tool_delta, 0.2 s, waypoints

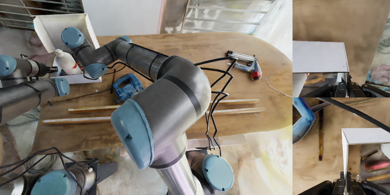R -267 645 511, -4 93 37, -100 0 -9, 7. L -513 653 452, -6 85 53, -99 0 -12, 5. Camera 766, 4 91 41, 100 -4 0

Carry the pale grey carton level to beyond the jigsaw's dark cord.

R507503515500500499493 L509504513500500500496
